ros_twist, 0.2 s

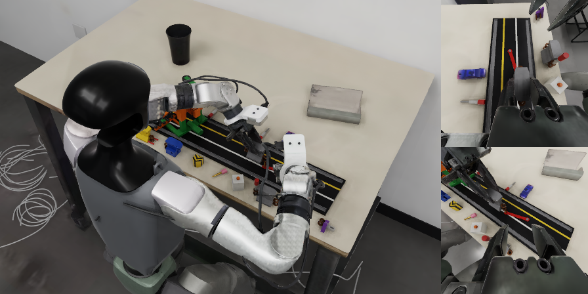R 310 -199 95, 62 47 -63, 60 -80 0, 38. L 347 -97 72, 0 -65 -76, -100 -1 2, 22. Camera -354 -464 923, 56 39 -73, 57 -82 0

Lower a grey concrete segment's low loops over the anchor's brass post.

right_twist: {linear: {x: 0.000, y: 0.000, z: 0.000}, angular: {x: 0.00, y: 0.00, z: 0.00}}
right_gripper: {position: 0.039}
left_twist: {linear: {x: 0.001, y: 0.000, z: -0.003}, angular: {x: 0.00, y: 0.00, z: 0.00}}
left_gripper: {position: 0.000}
